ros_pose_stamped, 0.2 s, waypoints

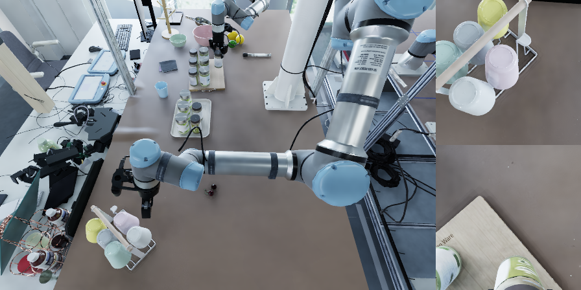R 421 -236 136, -1 -1 -100, -80 59 0, 57. L 630 830 244, 21 7 -98, 11 -99 -5, 88. Camera 363 1110 1018, 3 -57 -82, -100 -4 -1
right_pose: {position: {x: 0.4206, y: -0.2357, z: 0.1356}, orientation: {x: 0.451, y: -0.893, z: 0.002, w: 0.004}}
right_gripper: {position: 0.0574}
left_pose: {position: {x: 0.6304, y: 0.8296, z: 0.2441}, orientation: {x: -0.993, y: -0.051, z: -0.107, w: 0.031}}
left_gripper: {position: 0.0877}

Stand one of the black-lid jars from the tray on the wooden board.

right_pose: {position: {x: 0.4121, y: -0.2954, z: 0.1297}, orientation: {x: 0.294, y: -0.956, z: 0.003, w: 0.001}}
right_gripper: {position: 0.0171}
